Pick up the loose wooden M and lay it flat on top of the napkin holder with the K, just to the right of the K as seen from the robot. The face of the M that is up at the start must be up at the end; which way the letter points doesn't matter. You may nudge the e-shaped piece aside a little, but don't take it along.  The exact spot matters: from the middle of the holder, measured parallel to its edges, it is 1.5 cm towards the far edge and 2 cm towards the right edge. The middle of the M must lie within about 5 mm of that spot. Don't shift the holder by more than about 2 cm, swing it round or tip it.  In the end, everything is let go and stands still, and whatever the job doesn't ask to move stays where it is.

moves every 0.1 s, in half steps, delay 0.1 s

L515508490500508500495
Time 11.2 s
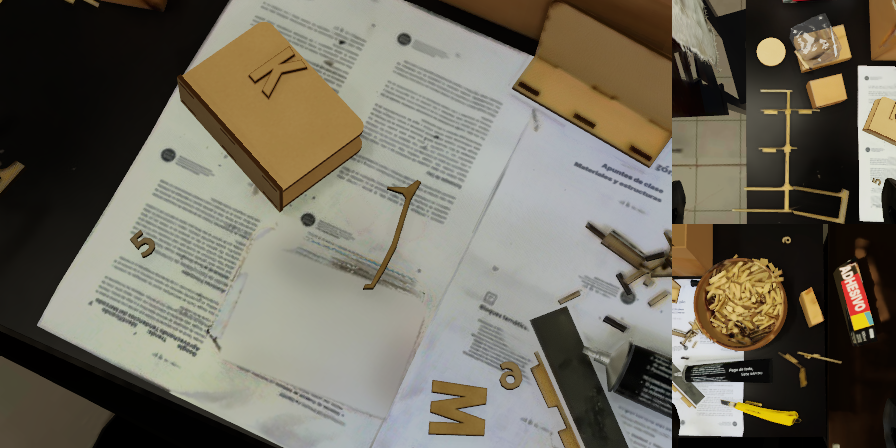C568 R583630295516589542592501461098 L439630362520588544591500458098

L528516478499514503495
L547528462499522503491
L558530451499526503493
L561530447502526504500
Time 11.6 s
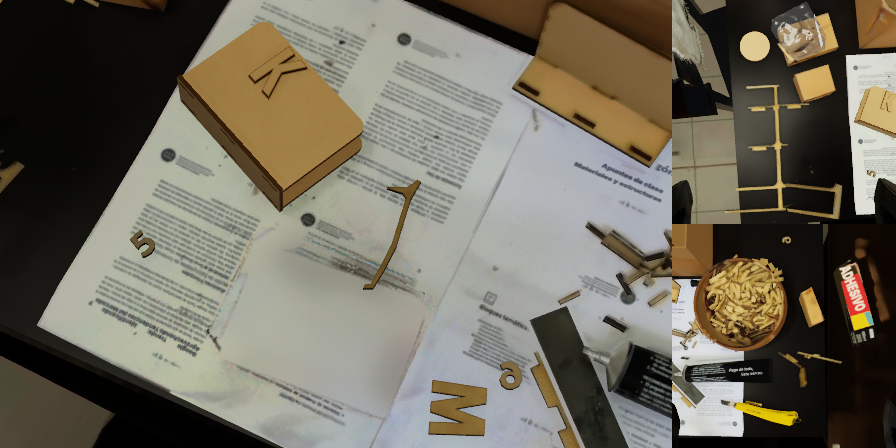C568 R583630295516589542592501461098 L445634359522589540587500450090

L540518465503516501500
L538520467503516501494
L542524466503516501494
L557532453501522502500
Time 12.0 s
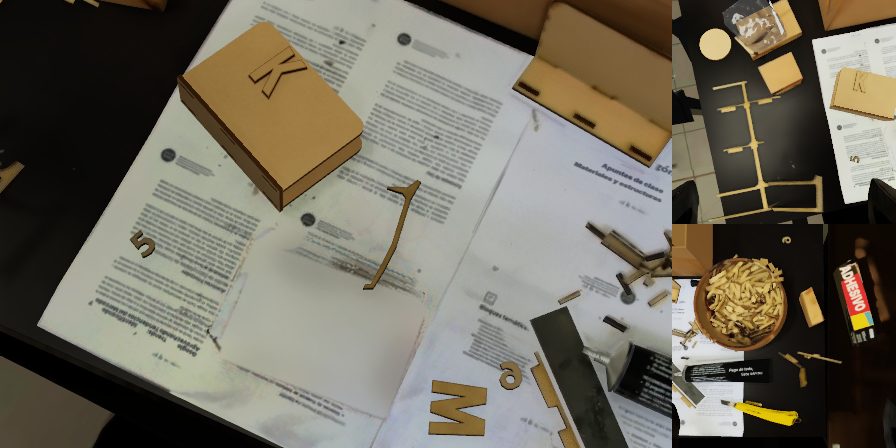C568 R583630295516589542592501461098 L453638352526590536579501439083

L542522466501516502500
L539522469501514502494
L545526467503516501494
L555536454501522502500
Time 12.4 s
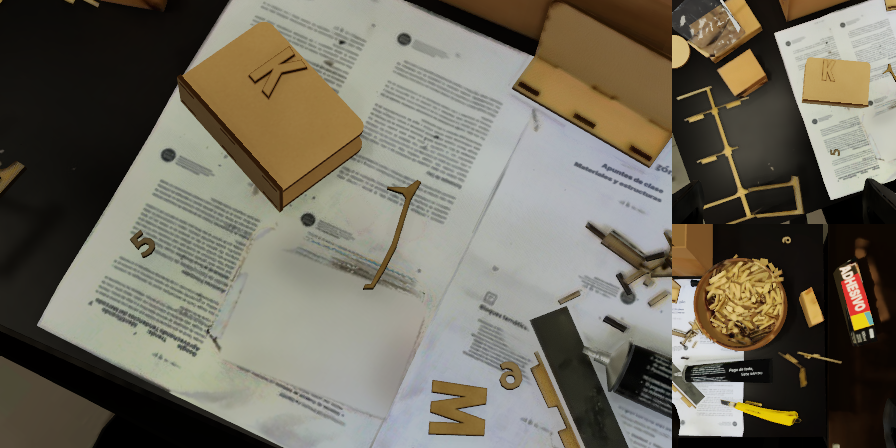C568 R583630295516589542592501461098 L462643345529590531570502429078

L540526466500514500500
L540522471502514499494
L545526467502516499494
L556538456501522502500
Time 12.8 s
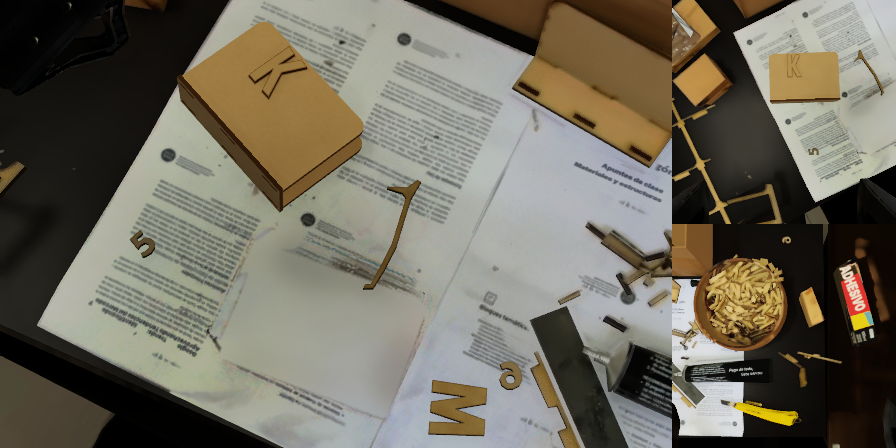C568 R583630295516589542592501461098 L470648339532591527561502421073

L543528468500516500500
L543530472500514500494
L548536470501516502494
L559546459500522504500
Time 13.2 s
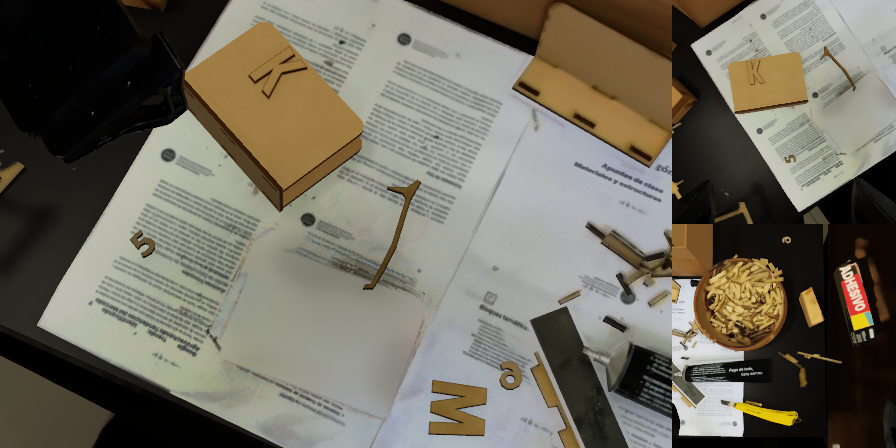C568 R583630295516589542592501461098 L478653332534591523551502414067

L546536469497516503500
L545536473499514503494
L548538470499518503494
L558548457499524503500
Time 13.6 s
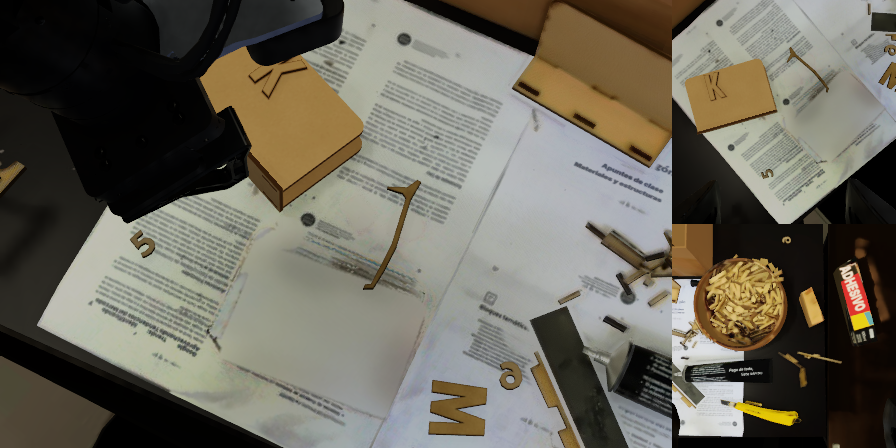C568 R583630295516589542592501461098 L486659326535592518540502408062

L545540467499518503500
L544540469499518503494
L549542467498520501494
L556552458497526503500
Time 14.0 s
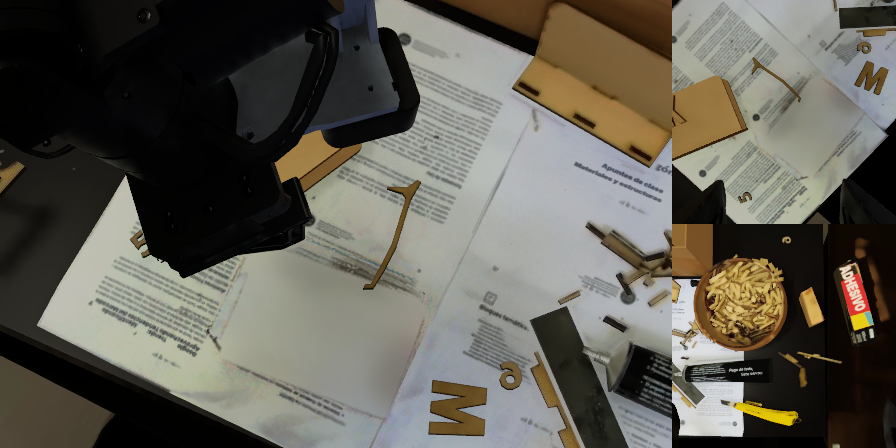C568 R583630295516589542592501461098 L494665320535593513530502405056

L542544466497522503500
L542544466499522503494
L545546462498524501494
L555558454497530503500
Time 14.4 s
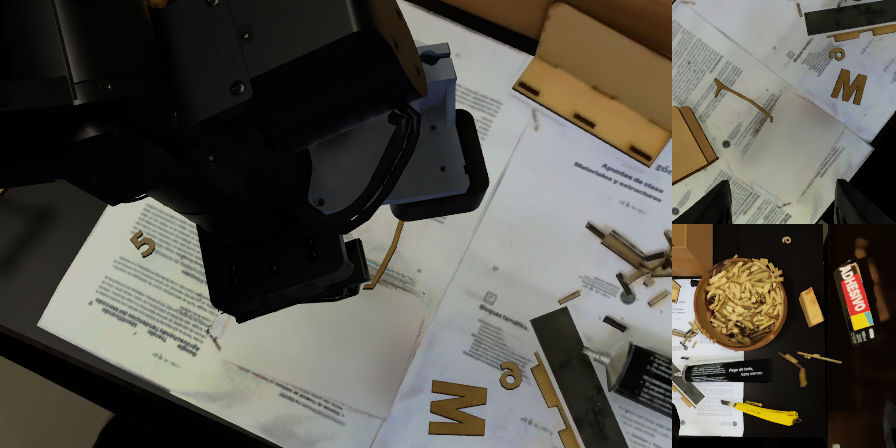C568 R583630295517589542592501461098 L501672315535593509519502402051

L540550465497524503500
L538552467497524503500
L540552465498524501500
L544562460496528502500
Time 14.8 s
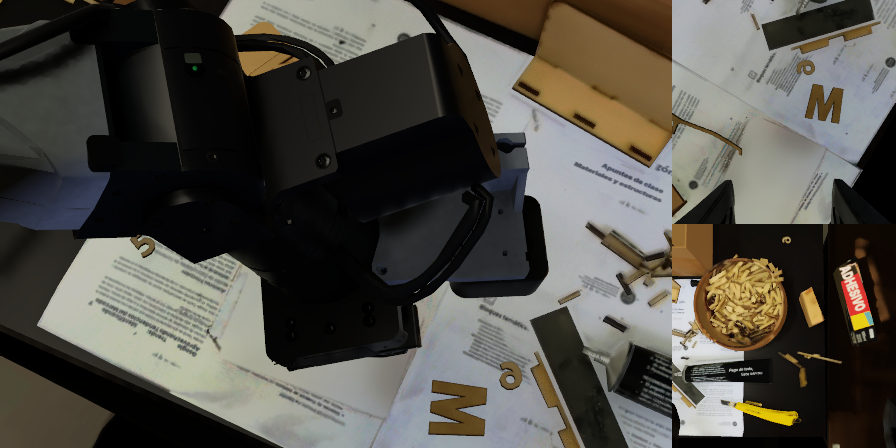C568 R583630295517589542592501461098 L508680309534594504507502400049

L533554465496524502500
L524548475496518502500
L518542480498514501500
L516542481496512502500
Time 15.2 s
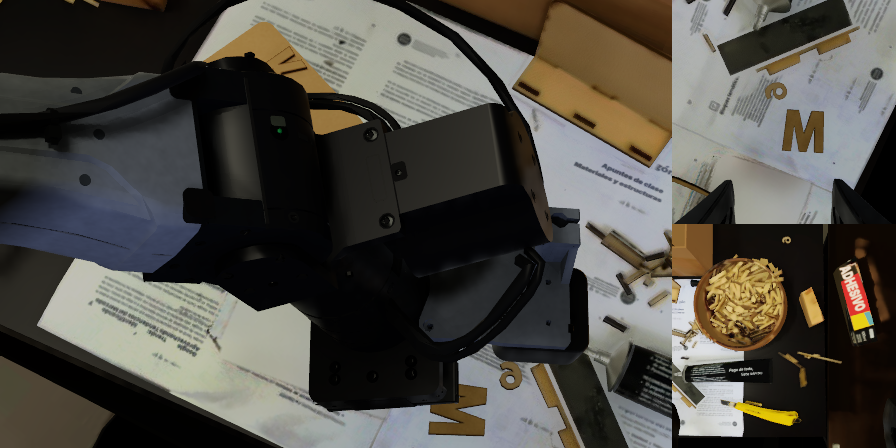C568 R583630295517589542592501461098 L514688305533594500497501400049

L508542482497510503500
L505536485497508503500
L505530485497508503500
L501524487497506503500
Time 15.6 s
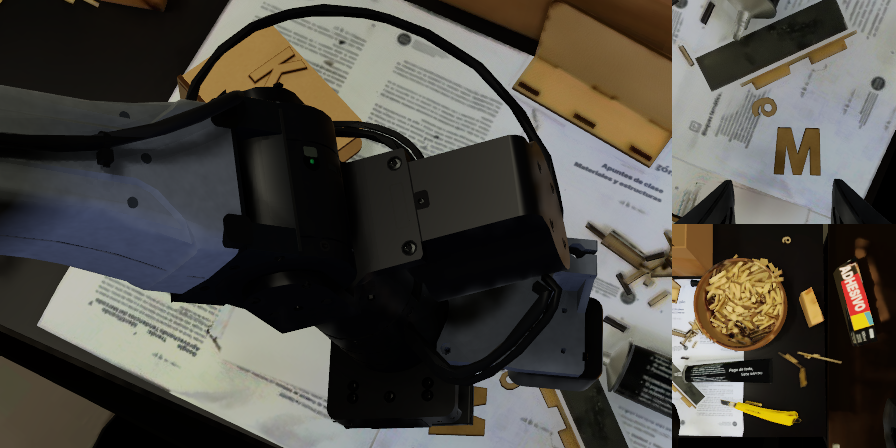C568 R583630295517589542592501461098 L516692304533594499494501400049

L497524488497506503500
L495526489497504503500
L494530490497504503500
L494530490498504505500
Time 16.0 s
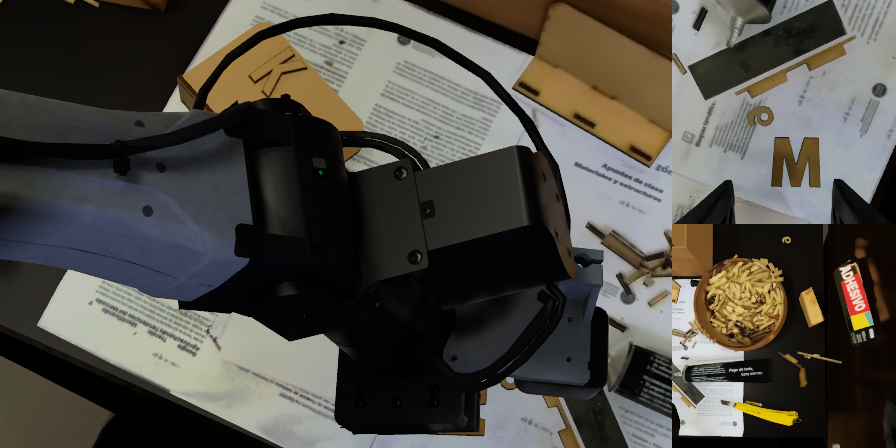C568 R583630295517589542592501461098 L517694303534594499493501400049

L494524490498504505500
L494518490497504503500
L494514491
L492514490498504505500
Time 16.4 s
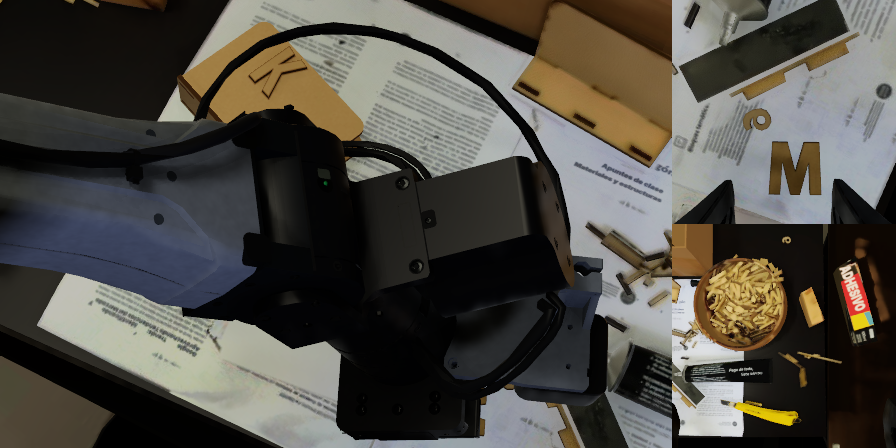C568 R583630295517589542592501461098 L517696303534594498492501400049

L492514490498504505500
L492512490498504505500
L491512493498502505500
L491514493498502505500
L491514493498502505500
L491512493498502505500
L490514491498502505500
L490514491498502505500
L491514493498502505500
L491520489498502505500
L492528486498504505500
L492530486498504505500
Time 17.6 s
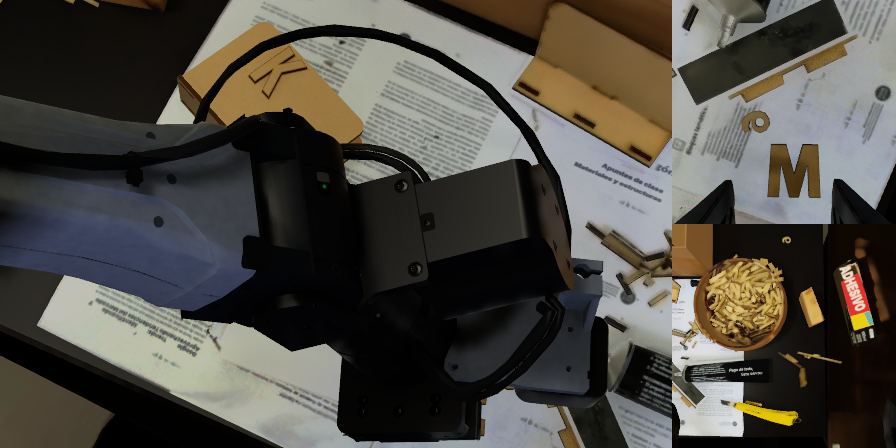C568 R583630295517589542592501461098 L517696303535594498492501400049

L490532487497502508500
L492530490498502505500
L492530490
L492526490
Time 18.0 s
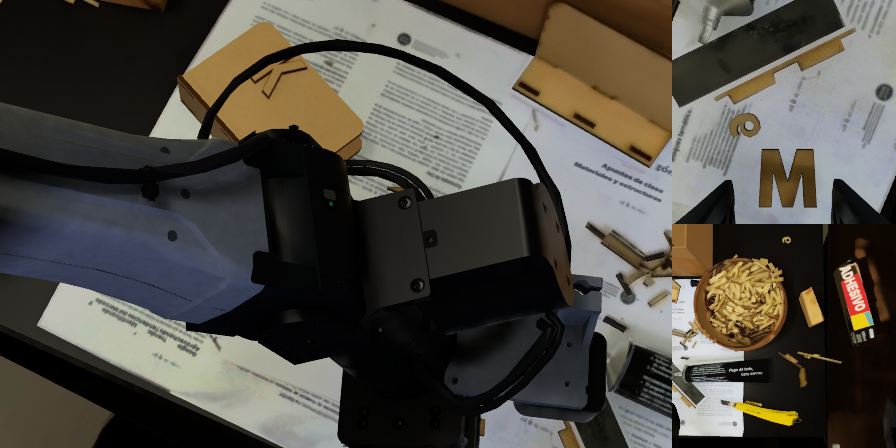C568 R583630295517589542592501461098 L517699302534594498491501400049

L493524492
L493524492
L493522492
L491520493498500505500
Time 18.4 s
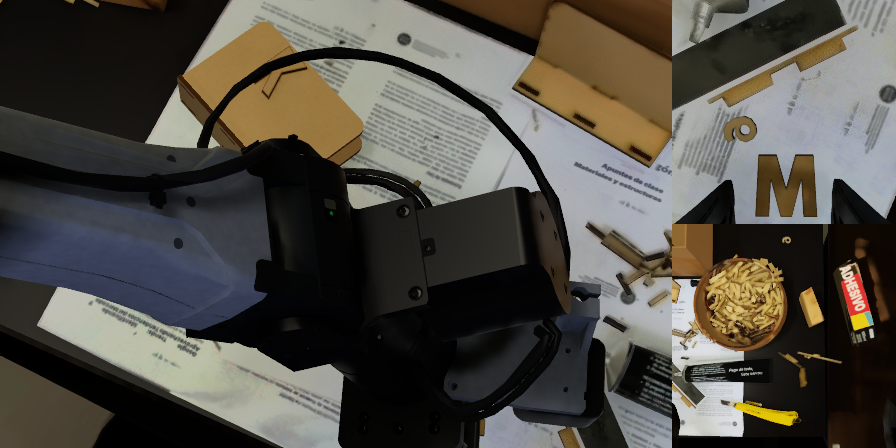C568 R583630295517589542592501461098 L518701302535594498491501400049

L491516493498500505500
L491516493498500505500
L488516492499500507500
L488516492497500508500
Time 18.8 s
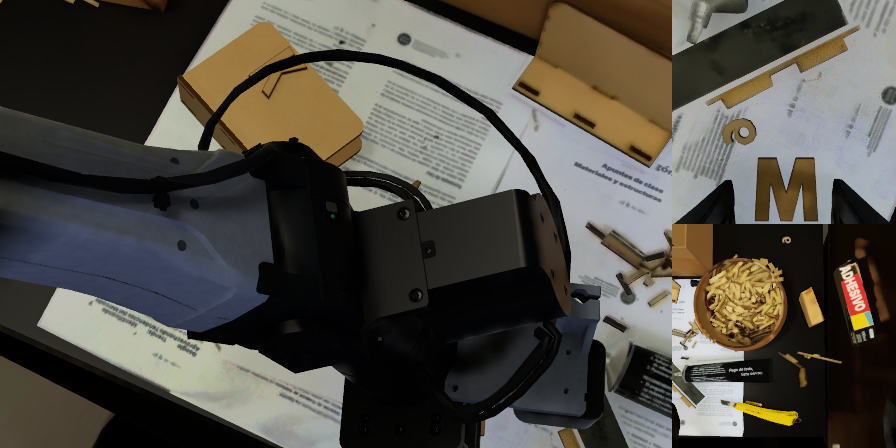C568 R583630295517589542592501461098 L518701302535594498491501400049

L486516493497500508500
L487516494499500507500
L487514494499500507500
L487514494499500507500
L487514494499500507500
L487514494499500507500
L487514494499500507500
L487514494499500507500
L488512496498500505500
L490508497
L493508499
L493508499
L493508499
L493508499
L493508499
L493508499
L493506499
L493506499
L493506499
L493506499
L493506499
L493506499
L493506499
L492506497
L494506496
L494506496
L493506499
L493506499499500503495
L493506499499500503495
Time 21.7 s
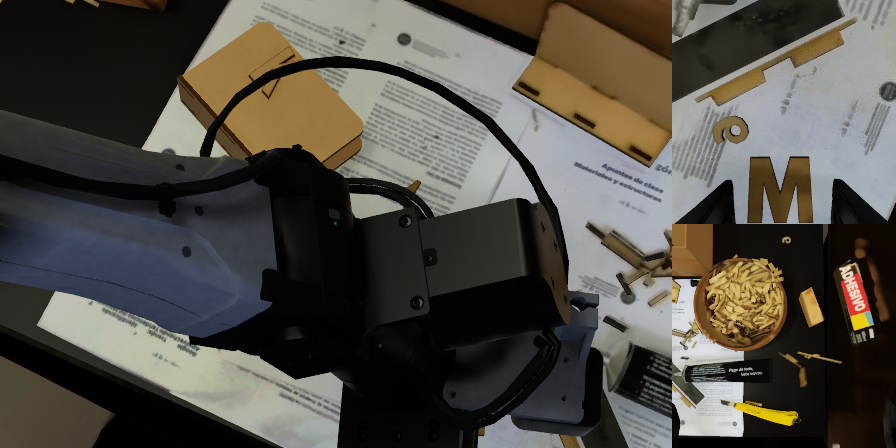C568 R583630295517589542592501461098 L517702301534594497491501400048

L493506499499500503490
L494506500500500504490
L491506499500500504490
L491506499500500504490
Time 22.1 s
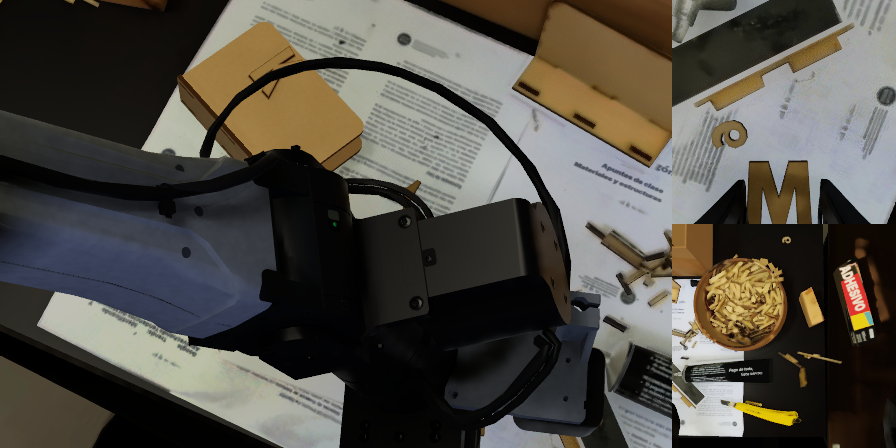C568 R583630295517589542592501461098 L518702301535594497490500400035

L491506499500500504490
L491506499500500504490
L491506499500500504490
L491506499500500504495
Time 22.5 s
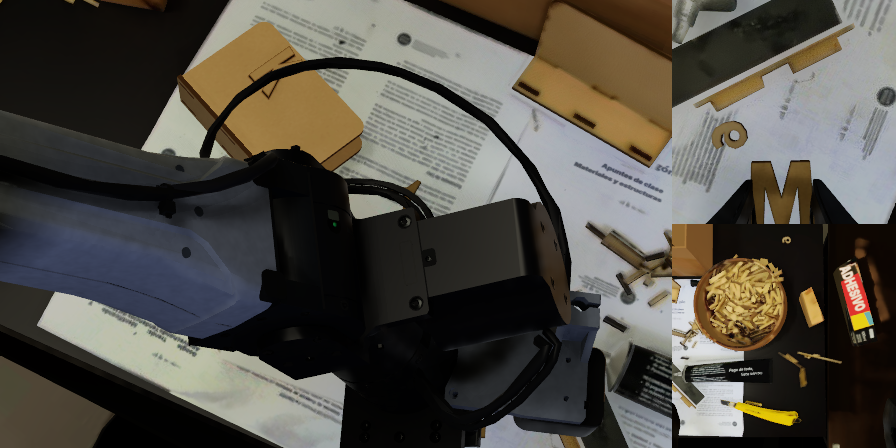C568 R583630295517589542592501461098 L518702301535594497490500400029

L491506499500500504495
L505468502501500493495
L520432503501500482505
L512408514502492484500
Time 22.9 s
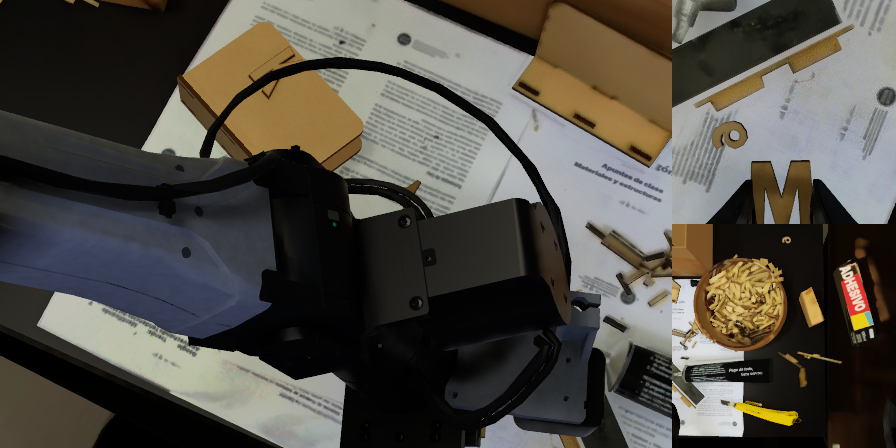C568 R583630295517589542592501461098 L518702301535594497490500400029

L511384526502484484500
L507378549501472482500
L503384572504460483500
L501406571505464485500
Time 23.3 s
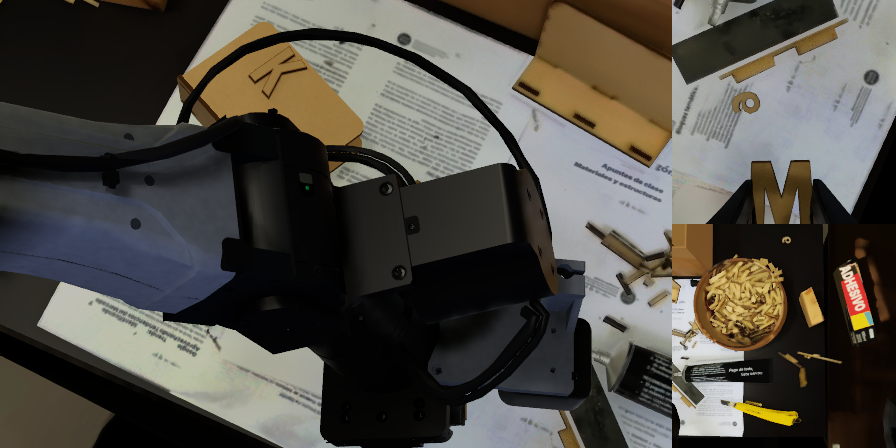C568 R583630295517589542592501461098 L514694303533594498497498400029

L493422574506462489500
L491426579506460489500
L498428574507464486500
L496426581508460484500
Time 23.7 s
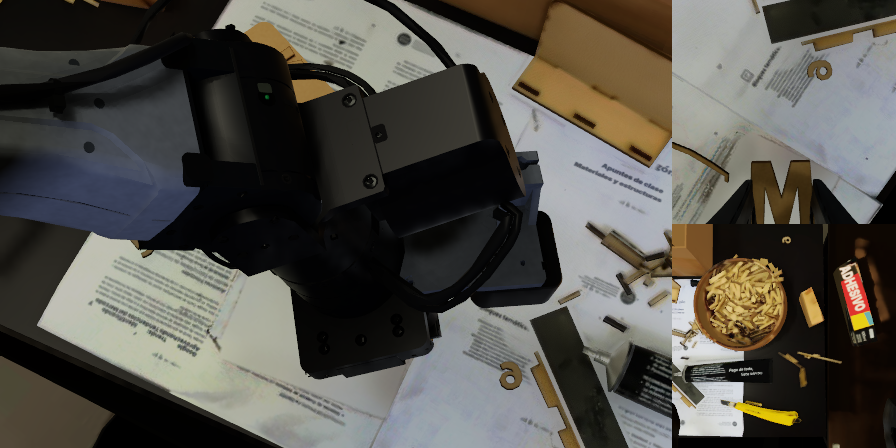C568 R583630295517589542592501461098 L509691313529596502516497401029

L496428586510460483500
L499432578510464483500
L495438584511462485500
L492440587511460485500
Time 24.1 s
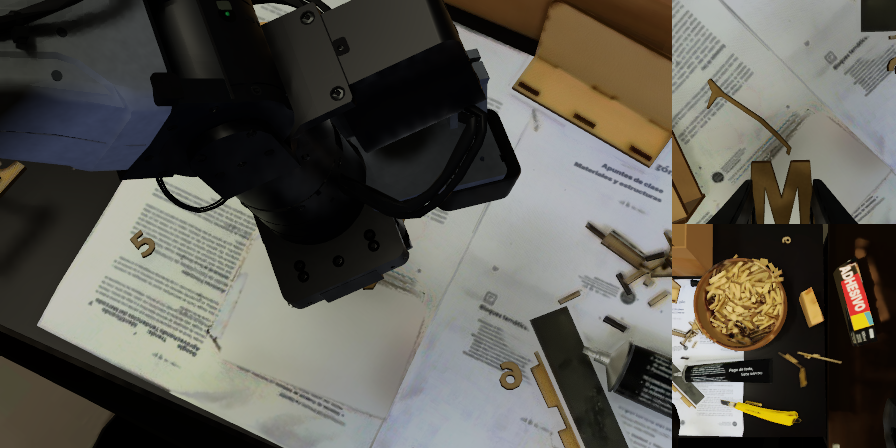C568 R583630295517589542592501461098 L503689322526596507534498406029

L496442581513464484500
L498446581513466484500
L502450575513468484500
L502452575514470486500
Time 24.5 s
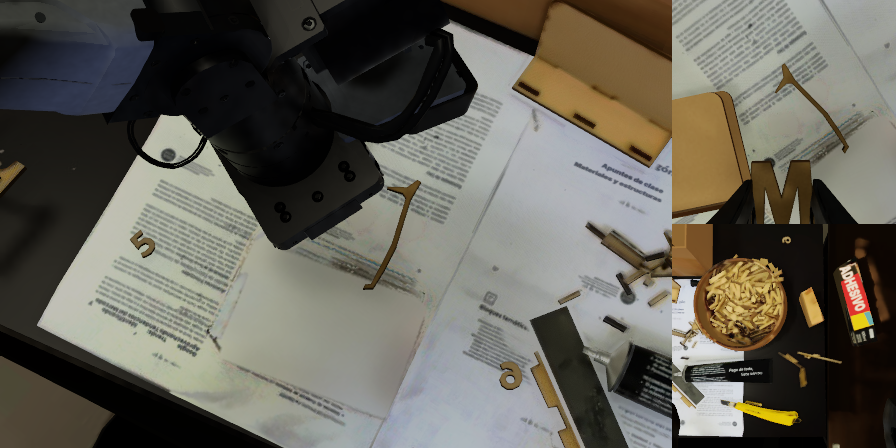C568 R583630295517589542592501461098 L498689331522597510550498413029

L507454566516476485500
L513460558516482485500
L515466552514486486500
L516470550514488488500
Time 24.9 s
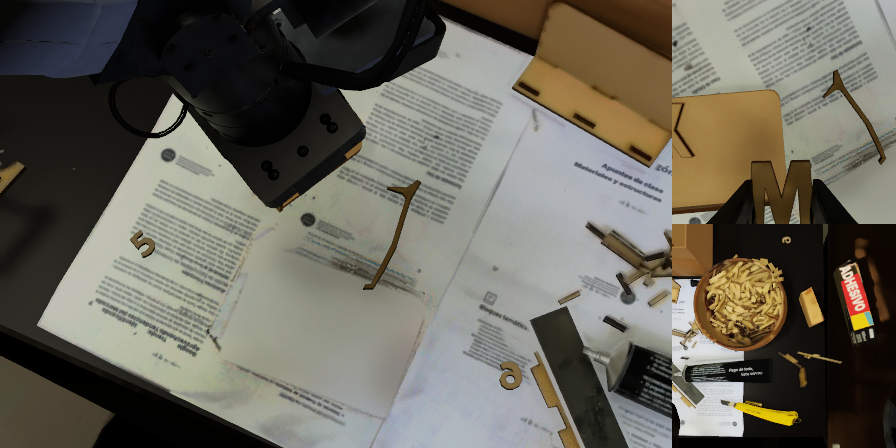C568 R583630295517589542592501461098 L495689337521597513559498419029

L515472548514488488500
L515476543514490488500
L517474541514492488500
L516480539513492488500
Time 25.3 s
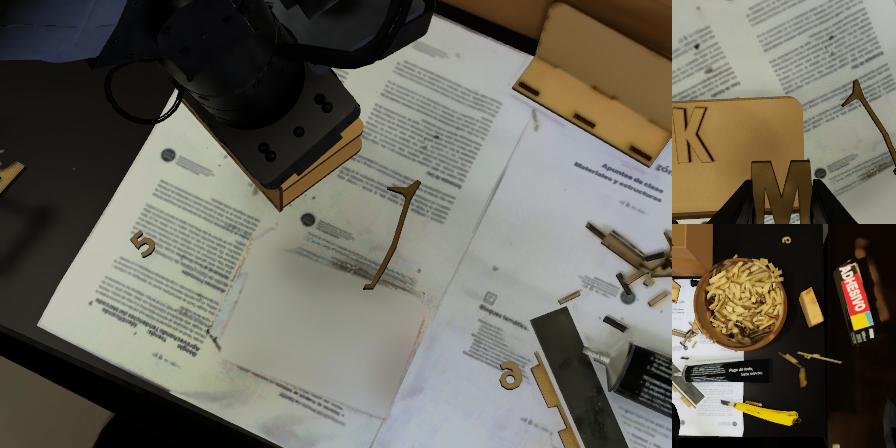C568 R583630295517589542592501461098 L495690340521597514562498421029

L514486535513494490500
L515486533513496490500
L516480530513496490500
L518474529513496490500
